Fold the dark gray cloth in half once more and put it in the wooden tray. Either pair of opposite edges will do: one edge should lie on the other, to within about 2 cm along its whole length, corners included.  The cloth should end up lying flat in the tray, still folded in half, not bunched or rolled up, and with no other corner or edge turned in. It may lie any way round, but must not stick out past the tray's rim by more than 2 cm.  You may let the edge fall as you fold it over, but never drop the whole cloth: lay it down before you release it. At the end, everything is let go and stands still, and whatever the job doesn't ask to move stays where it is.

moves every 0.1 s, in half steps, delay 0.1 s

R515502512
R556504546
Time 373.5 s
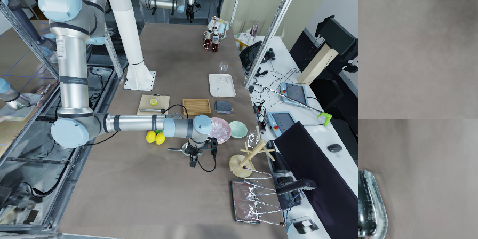C554 R513705330492600494490493401087 L529704742497600497542498409088

R617510602497500497500
R680518675
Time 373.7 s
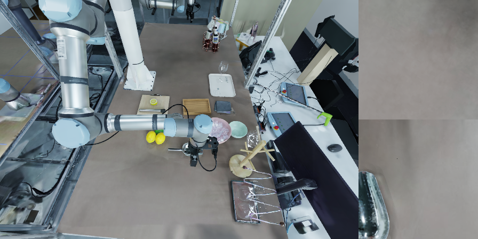C554 R517705332492600494490493401087 L529704742497600497542498409088

R657516658
R691522725498500494500
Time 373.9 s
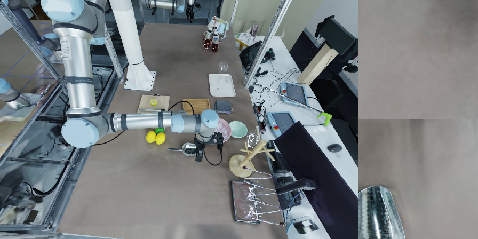C554 R528706342493600493490492401087 L529704742497600497542498409088

R643516677
R669522753502502493500
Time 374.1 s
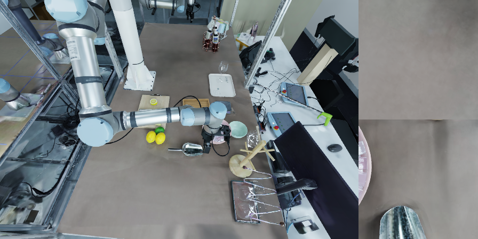C554 R538708354494600492490492401087 L529704742497600497542498409088

R628516702502500493500
R647520784504502492500
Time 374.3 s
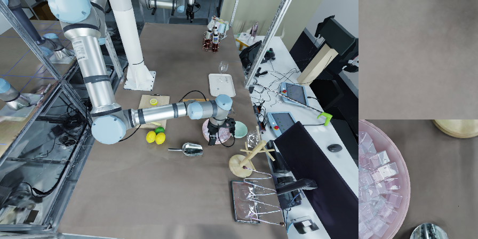C554 R547709367495600493490492401087 L529704742497600497542498409088

R611516726502500495500
R620518802506502494500
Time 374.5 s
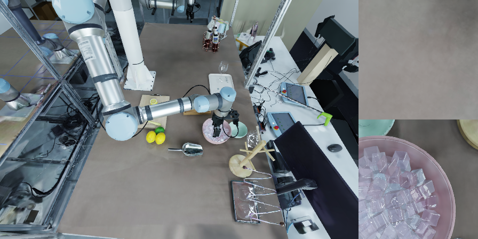C554 R555710382497600493489493401087 L529704742497600497542498409088

R587512737505502496500
R587512798507502496500
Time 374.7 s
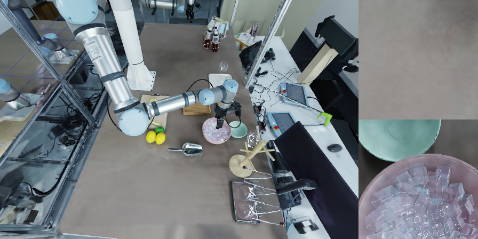C554 R562711398498600494489494401087 L529704742497600497542498409088

R559508729507502496500
R554506769509502497500
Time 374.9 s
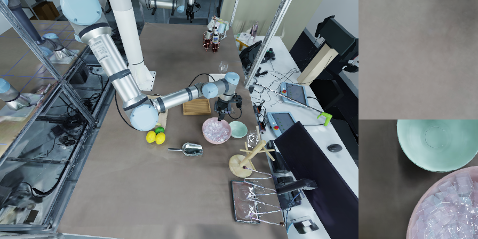C554 R566712414498600496488495401087 L529704742497600497542498409088

R535502702508502497500
R530500712508502497500
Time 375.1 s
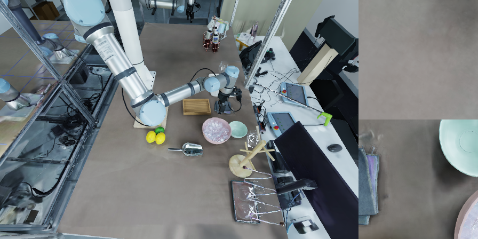C554 R569712428499600497488497401087 L529704742497600497542498409088

R521498679506502498500
R514498633
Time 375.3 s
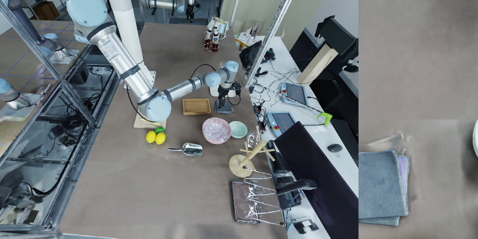C554 R571712439500600499487499401087 L529704742497600497542498409088

R509498588
R504500549
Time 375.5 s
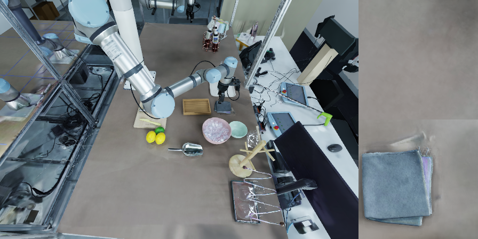C554 R572712447500600499487499401087 L529704742497600497542498409088

R502500525
R501500515
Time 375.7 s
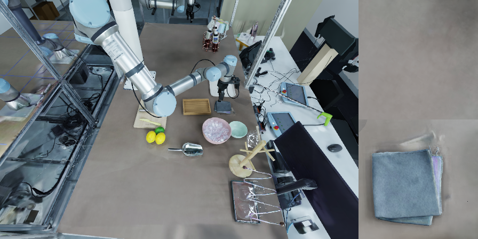C554 R572712449500600500487500401087 L529704742497600497542498409088

R501500508
R500500506
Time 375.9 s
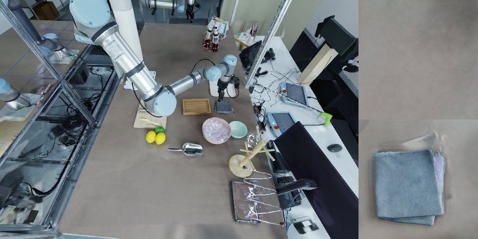C554 R572712450500600500487500401087 L529704742497600497542498409088

hold
hold
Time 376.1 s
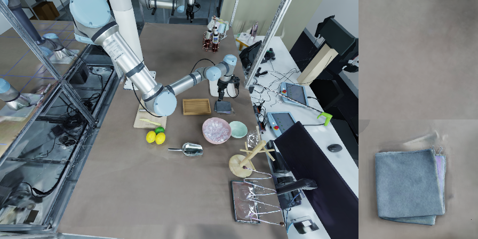C554 R572712450500600500487500401087 L529704742497600497542498409088

hold
hold
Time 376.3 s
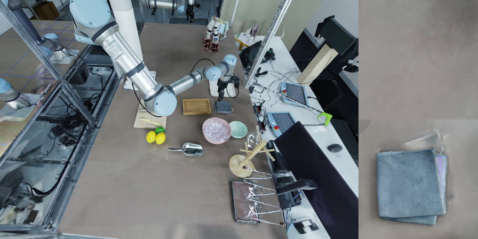C554 R572712451500600500487500401087 L529704742497600497542498409088

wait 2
R509512495
R532544487
R559586474
R579626458500498500500
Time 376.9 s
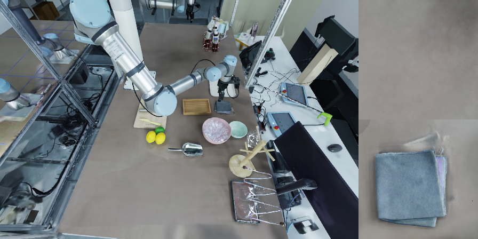C554 R574715450500600500487500401087 L529704742497600497542498409088

R585650446
R579652439
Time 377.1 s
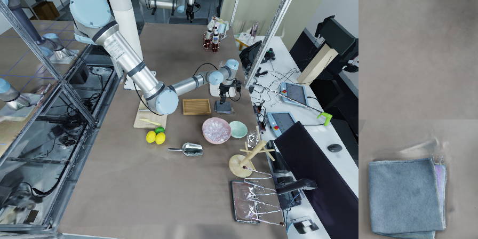C554 R578721448500600500487500401087 L529704742497600497542498409088

R560626446
R538588462
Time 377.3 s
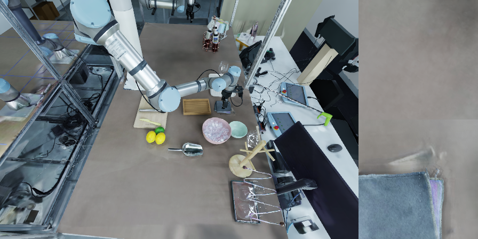C554 R584732443500600500488500401087 L529704742497600497542498409088

R521552476
R511528488
